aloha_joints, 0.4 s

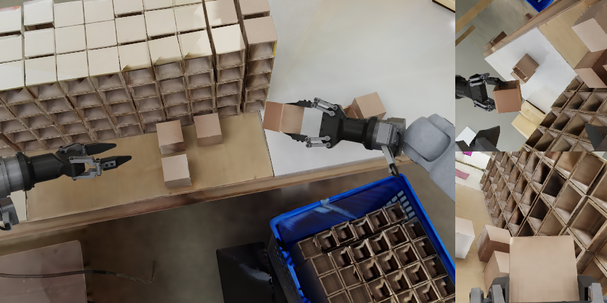R joints -145 -33 78 72 63 40 -33, 616 -227 180, 48 82 -31, 82 -30 48, 60. L joints -20 -31 62 -77 83 -35 -47, 574 124 245, 21 -90 -38, 64 42 -65, 86. Camera 193 -21 1136, 36 -6 -93, -18 -98 0
[-0.342, -0.533, 1.084, -1.348, 1.441, -0.610, -0.827, 0.96, -2.530, -0.577, 1.361, 1.260, 1.108, 0.701, -0.572, 0.67]

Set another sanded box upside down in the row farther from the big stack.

[-0.452, -0.679, 1.167, -1.312, 1.425, -0.660, -0.760, 0.95, -2.536, -0.574, 1.453, 1.389, 0.821, 0.629, -0.380, 0.49]
